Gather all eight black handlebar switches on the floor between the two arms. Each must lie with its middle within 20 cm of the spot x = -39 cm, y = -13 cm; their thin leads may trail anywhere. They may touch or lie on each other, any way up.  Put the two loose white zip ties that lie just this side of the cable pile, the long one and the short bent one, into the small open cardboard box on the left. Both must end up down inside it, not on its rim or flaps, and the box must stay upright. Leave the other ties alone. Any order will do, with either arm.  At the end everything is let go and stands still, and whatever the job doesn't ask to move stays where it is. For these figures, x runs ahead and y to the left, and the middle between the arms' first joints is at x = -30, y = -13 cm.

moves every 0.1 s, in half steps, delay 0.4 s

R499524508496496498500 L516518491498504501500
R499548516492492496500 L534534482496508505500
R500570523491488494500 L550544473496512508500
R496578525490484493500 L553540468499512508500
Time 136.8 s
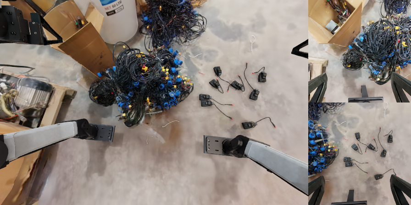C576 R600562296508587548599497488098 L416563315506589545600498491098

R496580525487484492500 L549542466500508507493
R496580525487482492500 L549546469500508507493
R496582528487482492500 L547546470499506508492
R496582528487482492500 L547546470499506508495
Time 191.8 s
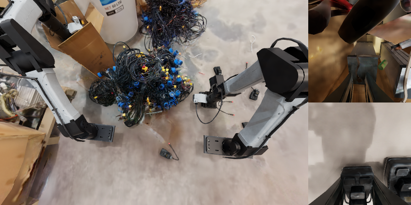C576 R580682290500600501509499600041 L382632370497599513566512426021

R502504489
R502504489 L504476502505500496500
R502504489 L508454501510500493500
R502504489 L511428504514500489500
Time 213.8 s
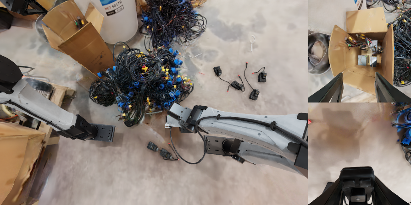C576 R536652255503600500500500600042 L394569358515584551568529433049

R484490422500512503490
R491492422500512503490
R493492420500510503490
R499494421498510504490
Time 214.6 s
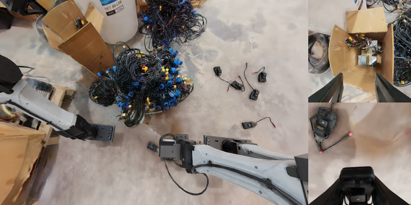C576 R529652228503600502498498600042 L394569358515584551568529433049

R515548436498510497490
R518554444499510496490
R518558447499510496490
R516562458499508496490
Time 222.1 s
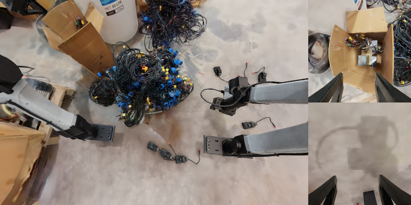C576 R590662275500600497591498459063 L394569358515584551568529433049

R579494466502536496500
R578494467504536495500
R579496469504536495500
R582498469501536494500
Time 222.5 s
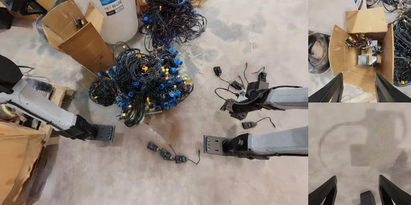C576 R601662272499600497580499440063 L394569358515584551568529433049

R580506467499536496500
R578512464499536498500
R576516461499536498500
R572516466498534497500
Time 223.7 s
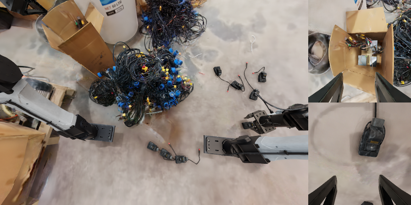C576 R633666257498600498533499406063 L394569358515584551568529433049

R527504490499514496500
R524504489498514497500
R524504489498514497500
R523502490498512497500
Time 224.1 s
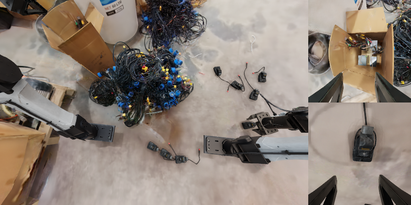C576 R636667255498600498528499404063 L394569358515584551568529433049

R516500491498510497500
R510500493498506497500
R505500494
R505500494
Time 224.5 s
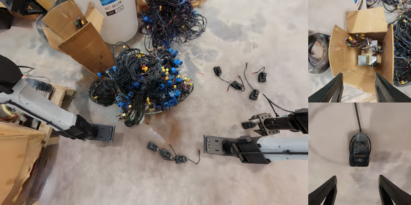C576 R639668254498600498523499403063 L394569358515584551568529433049

R505500494
R505500494
R506500495
R505500496
R505500496
R503500498
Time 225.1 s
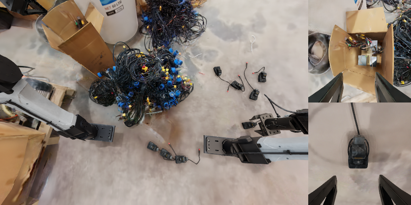C576 R640668254498600498522499402063 L394569358515584551568529433050

hold
hold
hold
hold
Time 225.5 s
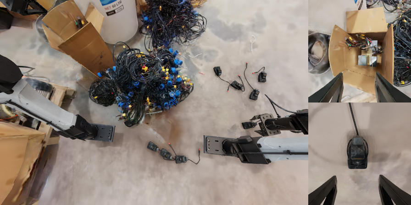C576 R640668254499600498520498402063 L394569358515584551568529433050

hold
R503520500501502502500
R506540501501506502500
R502536499
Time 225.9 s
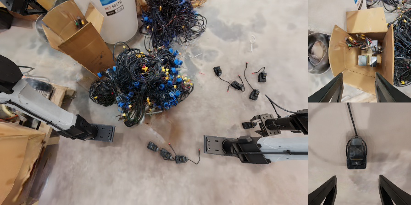C576 R640668254499600497520498402063 L394569358515584551568529433050

R497532500
R502528503
R501530502
R498526501
R498516501
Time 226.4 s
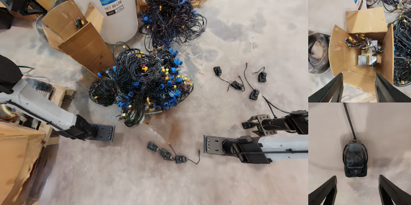C576 R641674253499600497518497402063 L394569358515584551568529433050

R501514502
R501514502
R500516503
R498518501
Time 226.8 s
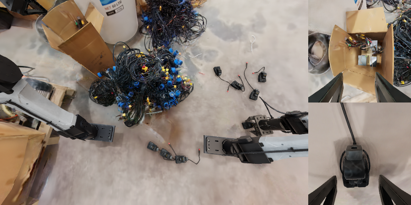C576 R641678253499600497518497402063 L394569358515584551568529433050

R498514501
R498508501
hold
hold
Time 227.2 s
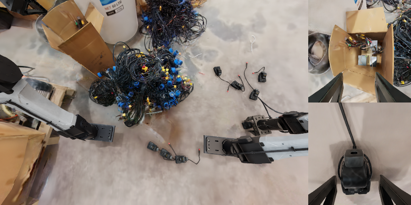C576 R641681254499600497518498402063 L394569358515584551568529433050

hold
hold
hold
R498500501500502500460
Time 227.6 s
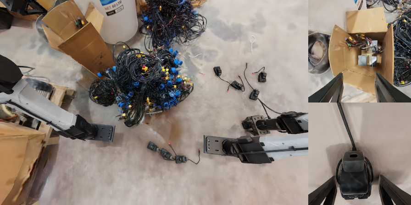C576 R641682253499600497518497402063 L394569358515584551568529433050

R498500501500502500460
R498500501500500500460
R498500501500500500460
R498500501500500500460
R498500501500500500460
hold
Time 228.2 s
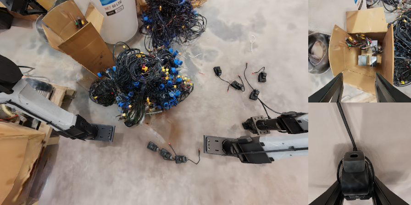C576 R641682254499600497517498401041 L394569358515584551568529433050

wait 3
R497472500
R496444501
R481406512502494499490
R471380524504492495490
R449380538504486492490
R431390544504484495490
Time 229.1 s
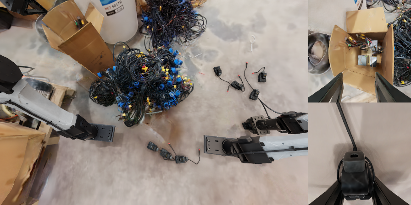C576 R641681253498600497516497401041 L394569358515584551568529433050

R424414539503484498490
R431432534503488498490
R430454533503488498490
R422466533502488499490
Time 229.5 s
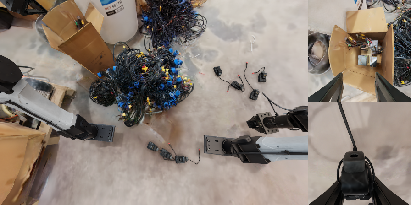C576 R635664257498600497522497403041 L394569358515584551568529433050

R417478532500488500490
R417486532500490500490
R417492529500490500490
R416494528500492500490
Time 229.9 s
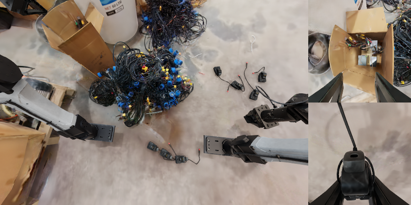C576 R622653264500600498533498406041 L394569358515584551568529433050

R416494525500492500490
R418492524500492500490
R418492521501492502490
R416494518501492502490
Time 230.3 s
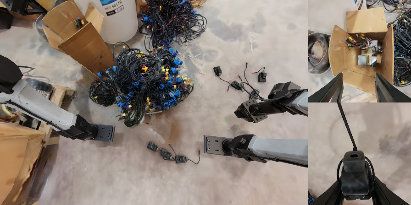C576 R608652271501600497543497410041 L394569358515584551568529433050

R413494510500492500490
R412494506500492500490
R413494497501494502490
R415494493501494502490
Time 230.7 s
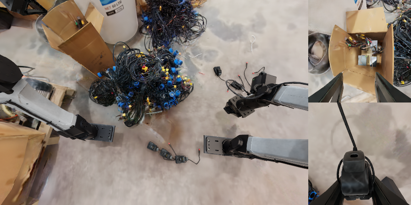C576 R597652276501600497551497414041 L394569358515584551568529433050

R415494486501494502490
R414494482501492502490
R416494475500492500490
R417494469500492500490
